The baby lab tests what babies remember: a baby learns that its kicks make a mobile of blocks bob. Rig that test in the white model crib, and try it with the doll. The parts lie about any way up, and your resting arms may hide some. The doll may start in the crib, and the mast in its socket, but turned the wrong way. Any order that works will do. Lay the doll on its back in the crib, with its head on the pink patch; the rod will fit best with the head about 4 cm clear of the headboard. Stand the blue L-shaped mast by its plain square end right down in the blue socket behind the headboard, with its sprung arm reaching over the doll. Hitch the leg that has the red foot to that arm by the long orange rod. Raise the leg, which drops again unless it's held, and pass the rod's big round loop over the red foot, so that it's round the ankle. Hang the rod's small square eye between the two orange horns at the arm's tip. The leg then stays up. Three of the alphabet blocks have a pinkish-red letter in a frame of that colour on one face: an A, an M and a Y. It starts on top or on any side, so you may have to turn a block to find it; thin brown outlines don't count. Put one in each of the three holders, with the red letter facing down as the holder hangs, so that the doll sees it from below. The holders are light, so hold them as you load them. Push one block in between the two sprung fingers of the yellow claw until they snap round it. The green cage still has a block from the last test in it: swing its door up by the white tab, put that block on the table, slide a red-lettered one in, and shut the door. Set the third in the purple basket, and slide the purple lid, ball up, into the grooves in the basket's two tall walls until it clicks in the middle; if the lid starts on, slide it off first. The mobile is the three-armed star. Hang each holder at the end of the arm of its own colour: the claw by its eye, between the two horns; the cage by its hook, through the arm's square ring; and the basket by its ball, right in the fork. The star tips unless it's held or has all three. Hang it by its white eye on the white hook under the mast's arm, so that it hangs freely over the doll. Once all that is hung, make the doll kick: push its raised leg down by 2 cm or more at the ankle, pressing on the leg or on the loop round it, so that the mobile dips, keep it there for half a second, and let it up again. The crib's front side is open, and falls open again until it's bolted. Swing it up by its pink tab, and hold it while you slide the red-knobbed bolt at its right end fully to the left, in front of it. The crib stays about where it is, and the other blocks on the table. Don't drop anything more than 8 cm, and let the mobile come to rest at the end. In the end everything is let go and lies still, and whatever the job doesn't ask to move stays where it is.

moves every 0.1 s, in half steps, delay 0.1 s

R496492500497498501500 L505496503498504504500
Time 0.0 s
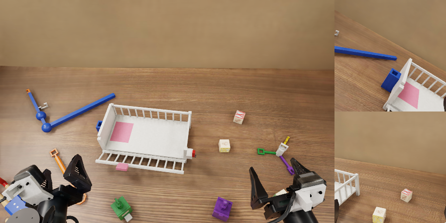C553 R551626308479499598598494521092 L431634315488512599589456516091

R490482497496496500500 L511494505496508505500
R484472497488494501500 L526488510493520510500
R476452495488490501500 L540472515496530513500
R471444495487490500500 L554454517500540518500
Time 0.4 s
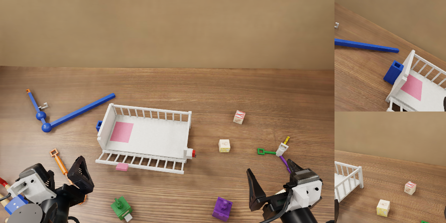C553 R549626308475509597597497525092 L433638316493520598590460515091

R471450495482490500500 L565442518504546520500
R471454495480490499500 L573444520505552522500
R473454496480492499500 L577448520505554522500
R471454495479492498500 L580452519505556522500
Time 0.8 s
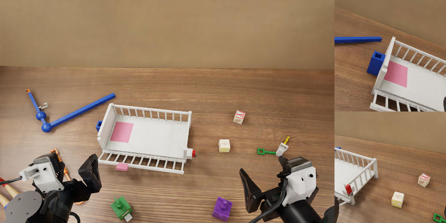C553 R543623307468525591594500533092 L442636319513525596595468496091

R473456496479492497500 L578452518507556521500
R474456499480492495500 L578452518509558522500
R472458498480492495500 L581452517510558520500
R470458497479492492500 L581454517512558521500
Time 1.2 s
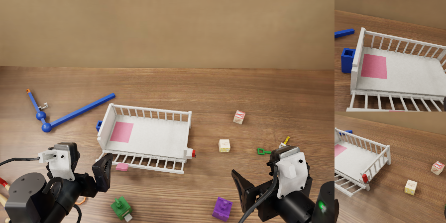C553 R537621305462544581591504540092 L453635322536532588593477470091

R471458495479492492500 L581454517512558521500
R473458496482492491500 L578460518513558520500
R473460496483492489500 L578460518515558520500
R471462495483492489500 L578466518515558520500
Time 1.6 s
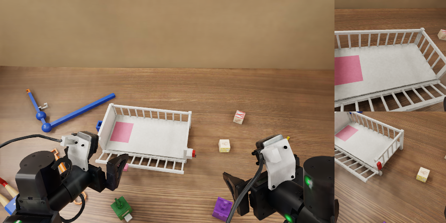C553 R531618303460560569588505546092 L463637325554540574584484448091

R471462495484492488500 L577468520515556519500
R476464495486494489500 L573474515514554518500
R478466494490494488500 L567478513514550516500
R487470498496498494500 L548472510515538510500
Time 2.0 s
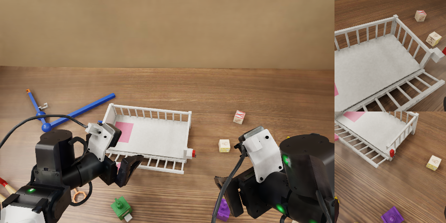C553 R527617301462571559586504551092 L472639327565546560571489431091

R490472497498498495500 L542474509516534508500
R491476496495498493500 L540476508514532507500
R490474497498496495500 L539476508513528506500
R489472499500498496500 L534476508512524503500
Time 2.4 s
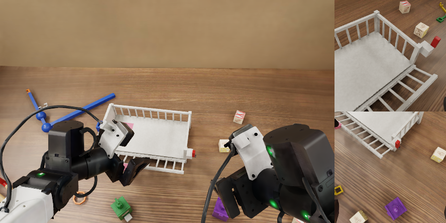C553 R526617299464577553585504553092 L477640327570549551562493422091

R490476497500498496500 L531474510512522503500
R489476499500498496500 L529476510510522503500
R495476502 L524472510511518501500
R496478498502498496500 L525472508512518499500
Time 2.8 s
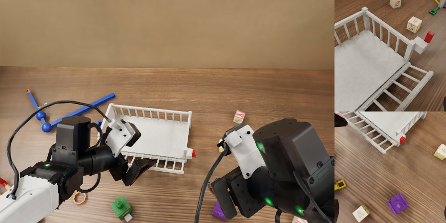C553 R524616298466580549584503555092 L479642327572552546556495417091

R496480494498498495500 L526474506512518499500
R493482492497496492500 L529478505511520501500
R494482499 L523476507511516501500
R496480503 L518472509510512498500
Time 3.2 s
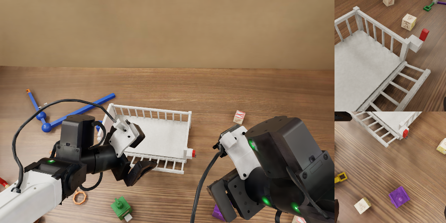C553 R524617297468584544582502557092 L481643327574553542551497414091

R500478504506502501500 L515468510511510496500
R500478504505502503500 L515468510509508495500
R498480504505502503500 L515470510509508495500
R498480504505500503500 L514470509509508495500
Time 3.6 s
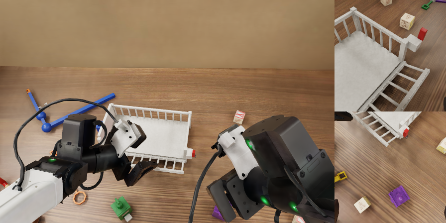C553 R524616297468584545583501556092 L482642327574552542550498414091

R500484504 L510476507506506496500
R499490502 L507486503504504497500
R502496501 L504494500
hold
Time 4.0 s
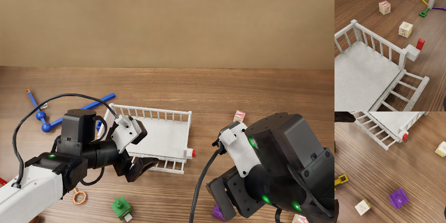C553 R523614297468583546583501556092 L483639328576550541548499412091

hold
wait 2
R511502505498506499500 L497498492
R519504511496512500500 L496498485
R530508521490522502500 L496496471
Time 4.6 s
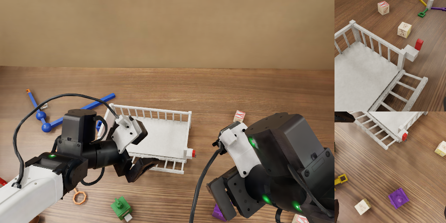C553 R525615298470583546585501553092 L483639327576550541548499412091

R538512527486532502500 L495496460503500499500
R541518529480538504500 L494504448
R545520531479540506500 L493516441
R547520532479544507500 L493520441
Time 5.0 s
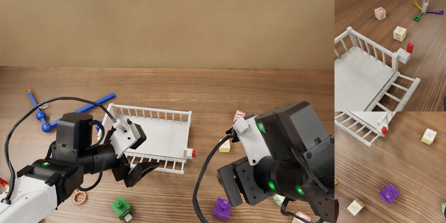C553 R532617302478587545593504537092 L483636322578548541546502411091

R547520532478544509500 L493520446495496502500
R545520531478544509500 L491522449495494502500
R543520530477544511500 L490526453492492503500
R543520530477544511500 L487526458492492503500
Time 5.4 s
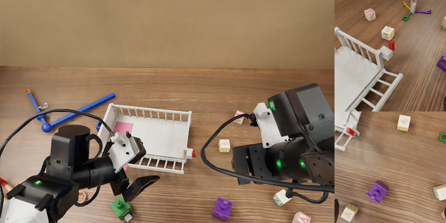C553 R542620307488591539599507513092 L484635314579546540544503410091

R543520530479544512500 L488528461492492503500
R545520531480544510500 L488528465492492503500
R545520531480546510500 L488528465492492503500
R545520531480546510500 L488528470491490505500
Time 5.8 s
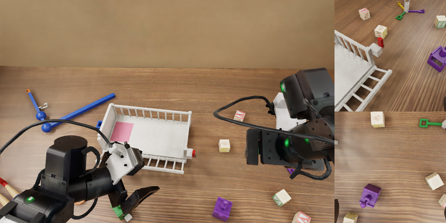C553 R551622312495595530599510488092 L484634308579546540544504410091

R544522528480546510500 L488530470491490505500
R542520527480542508500 L488530474489490504500
R541520525482542509500 L487532476489490504500
R539518525483540507500 L488532479491490505500
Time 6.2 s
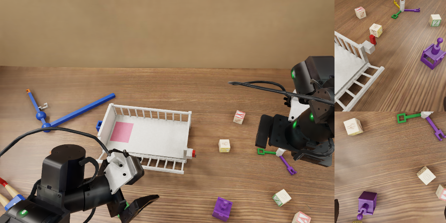C553 R558625317498598521593509465092 L484634304579546540544503410091

R538518523485538508500 L488532479491490505500
R536518522485536508500 L487534480491490505500
R536518522483536507500 L488534483489490504500
R532518520486534506500 L488534483489492504500
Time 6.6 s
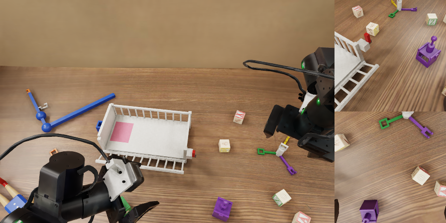C553 R565627321499599514585508448092 L484634300579547540544503410091

R529518518487534505500 L487532485489492504500
R528518516488532506500 L487532485491492505500
R528516516488528506500 L489532486492492503500
R523516513489522504500 L489532490492492503500
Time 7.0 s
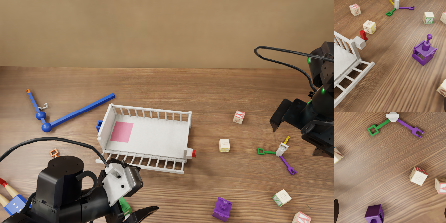C553 R570628324499600508576506435092 L484634298579547540544502410091

R517514511491520505500 L488534492491490505500
R516514508491518505500 L490532493491492505500
R519514507491518505500 L490534493491492505500
R513514506492514503500 L489534495491492505500
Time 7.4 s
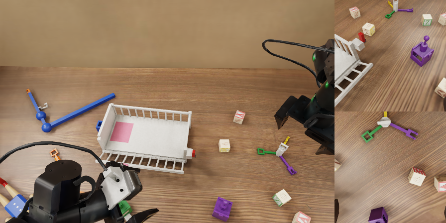C553 R573629325499600505570504429092 L484633297579546540544503410091

R512514503492516503500 L488536492491490505500
R515514501489518504500 L488536492490490506500
R517514502490518502500 L488536492490490506500
R513514502492514503500 L488534497491490505500
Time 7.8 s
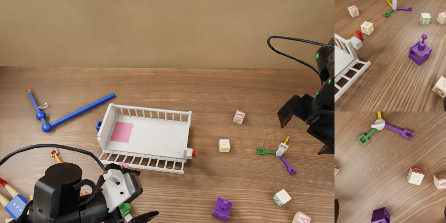C553 R574629325498600501565502424092 L484634295579547540544503410091

R506512501495508502500 L487530498491490505500
R504510500496506503500 L487532500491492505500
R504510500496504503500 L488532501491492505500
R504510500496504503500 L488530501494492504500
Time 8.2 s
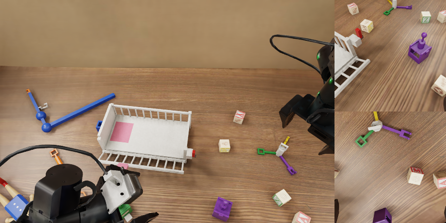C553 R575630325498600501564502423092 L484634295579547540545502410091

R502510501 L489530499494492504500
R498506499 L490522502495494502500
L494512504497494501500
L496506503
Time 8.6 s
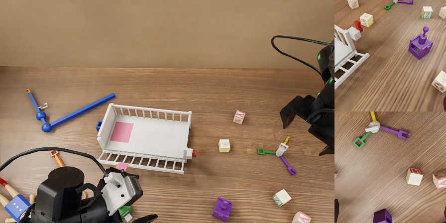C553 R575631325498600499563501422092 L483637295577549540546500411091

L497504501
hold
hold
hold
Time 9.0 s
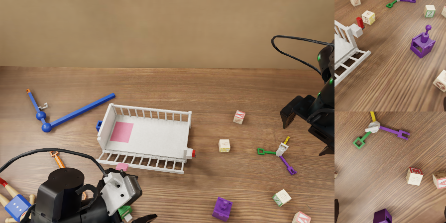C553 R575631325498600499563501422092 L482638295576549541548500412091

hold
L493500510497496501469
L483500521495488502469
L470504534489478504485
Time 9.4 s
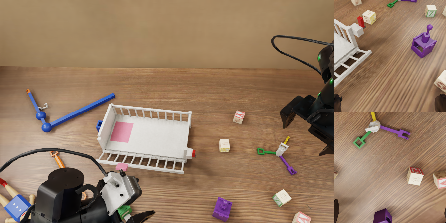C553 R575631325498600499563501422092 L481639296575550543550499413061

L461504543484472506500
L453502551483464507500
L448492557484460506500
L440484560487456505500
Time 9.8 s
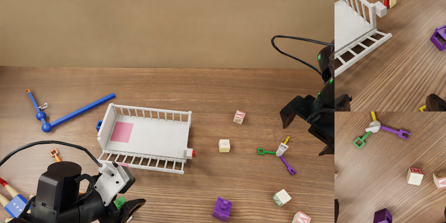C553 R575631325498600499563501422092 L474643302564559549565492424061

L436486558487454505500
L434486554488454503500
L431488551485454504500
L427490549485454504500
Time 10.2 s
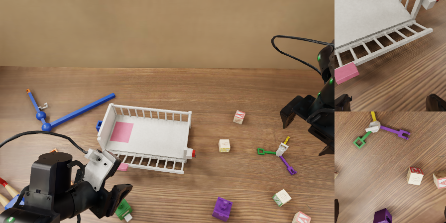C553 R575631325498600499563501422092 L463646309549567556582487444061

L425490546485454504500
L423490540488452503500
L422488538488452503500
L418490531485452504500
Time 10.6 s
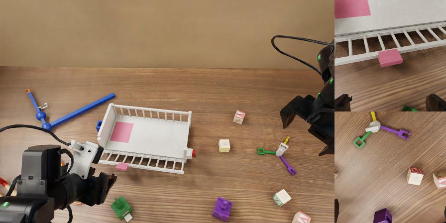C553 R575631325498600499563501422092 L449650314531576558594483471061

L416488531485452504500
L414490525488454503500
L413492522488454503500
L413492515486454502500
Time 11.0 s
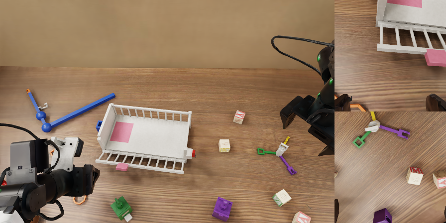C553 R575631325498600499563501422092 L436652316515582555598483498061

L412492513485452504500
L412492508487452505500
L411492504487452505500
L411494497485452504500
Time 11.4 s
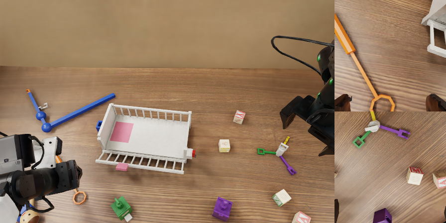C553 R575631325498600499563501422092 L424654315504587549596484522061

L410494494485452504500
L410494489485452504500
L409494485485452504500
L412494480487454505500
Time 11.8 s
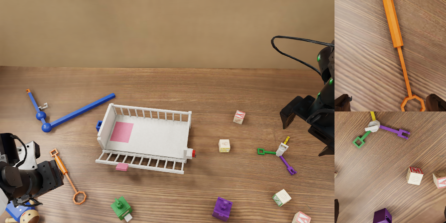C553 R575631325498600499563501422092 L411657311493592538587488547061

L416494477487454505500
L423492476488458503500
L431492478488462503500
L450488489494474504500
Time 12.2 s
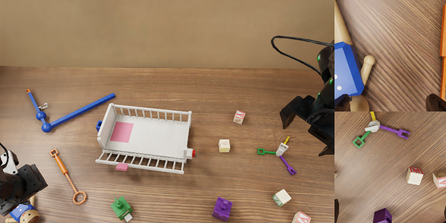C553 R575631325498600499563501422092 L401659305486595527574493567061

L456488490496478505500
L459486489494480504500
L464486491494484504500
L465486494496486505500
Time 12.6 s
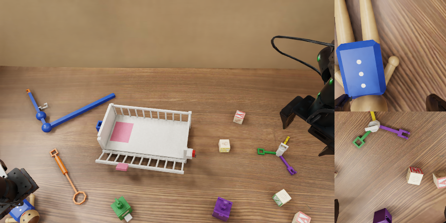C553 R575631325498600499563501422092 L396660302483596521566496575061

L467486495497486505500
L469486496496486503500
L473486500498490504500
L473486500498490504500
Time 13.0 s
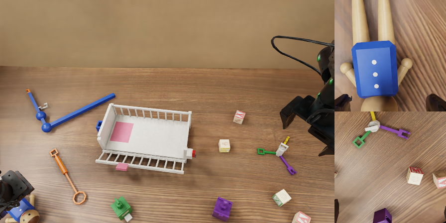C553 R575631325498600499563501422092 L394660300482597518563497578061

L474486499498490504500
L472486498498488504500
L474484499498490504500
L477484502498492504500
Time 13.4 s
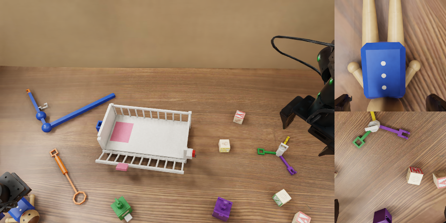C553 R575631325498600499563501422092 L392660299481597516559498581061

L480484504500496504500
L481484506
L483484507
L483484507
L483484507
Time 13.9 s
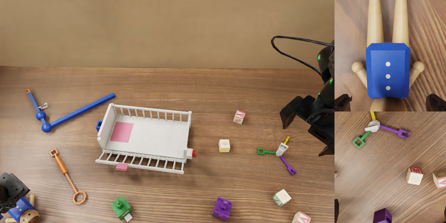C553 R575631325498600499563501422092 L391660299480597515558499582061

L487488505
L495494502
hold
hold
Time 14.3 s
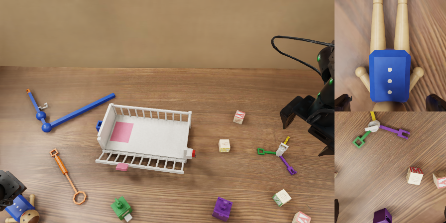C553 R575631325498600499563501422092 L390659299479597515557499582061

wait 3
L501512498496500498500
L502522496
L500530500
L499534502
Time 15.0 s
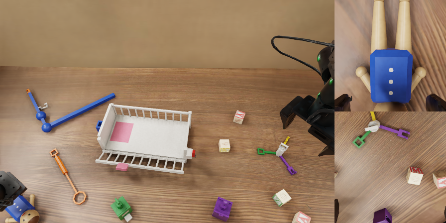C553 R575631325498600499563501422092 L389660300479597515557500582061

L504542497
L507546490495500496500
L508546488495502496500
L508544488495502496500
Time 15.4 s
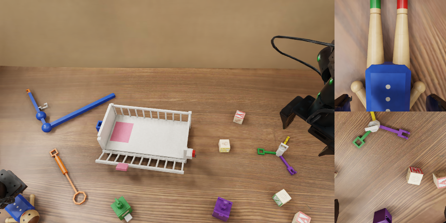C553 R575631325498600499563501422092 L387663302478596516557500582061

L511544487495502496500
L511544487495502496500
L513536486494502495500
L514534485495502493500
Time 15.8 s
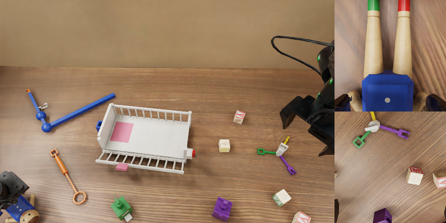C553 R575631325498600499563501422092 L386667302478596516557500582061

L511534486495502496500
L511532487
L511534487
L509532491499502497500
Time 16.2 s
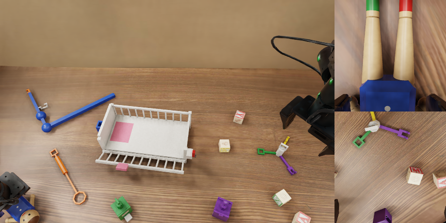C553 R575631325498600499563501422092 L386669303478596515557500582061

L509532491
L513528486
L517524484495504496500
L517522484495504496500
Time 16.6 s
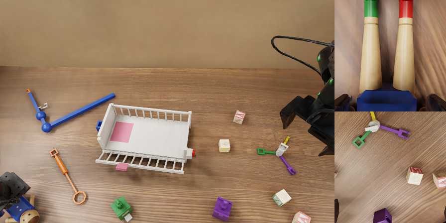C553 R575631325498600499563501422092 L385670304477596516556499583061

L516520486495504496500
L516520486495502496500
L512516488
L508510493
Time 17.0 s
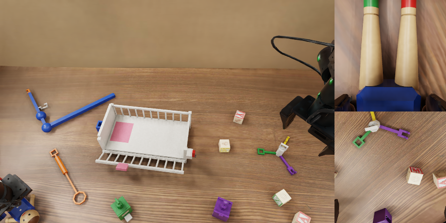C553 R575631325498600499563501422092 L386672302478597515557500582061

L504504497
hold
hold
hold
L500500500503500499477
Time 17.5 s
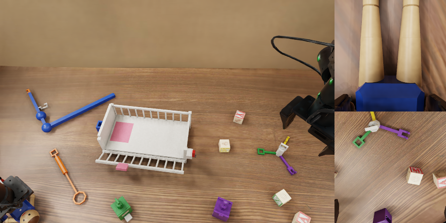C553 R575631325498600499563501422092 L387673301479597514557500582061

L500500500503500499477
L501500498501500498488
L501500498500500500488
L501500498500500500488
hold
L495472511505502504490
L488442521509504509490
L499410530511512510490
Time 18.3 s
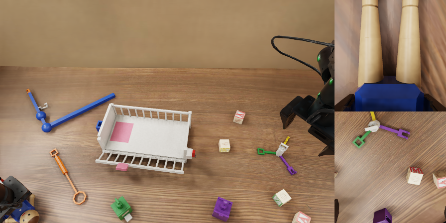C553 R575631325498600499563501422092 L387673301480597514557500582050

L502380546514520511490
L513374560518532513490
L528384562514542511490
L543402559512548508490
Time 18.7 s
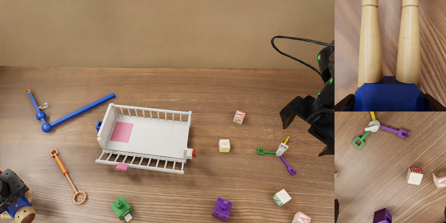C553 R575631325498600499563501422092 L392660303482597515567501574050

L546408560510552507490
L545410562513552506490
L545410562514554507490
L548412561517554506490
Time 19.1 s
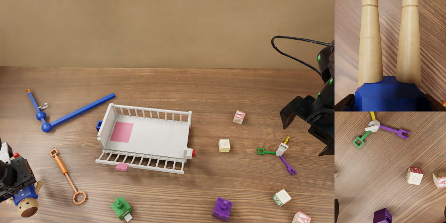C553 R575631325498600499563501422092 L402651309489598518586501550050

L551414560515554505490
L553416559515554505490
L554420558515552505490
L555428556514552503490
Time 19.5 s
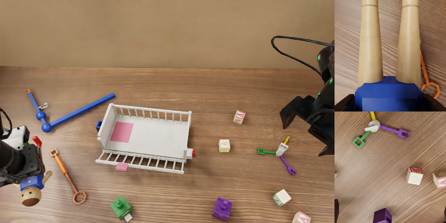C553 R575631325498600499563501422092 L409644315493597521596501528050

L558434555513554502490
L558442555511554501490
L561444554509554500490
L561446552509554500490
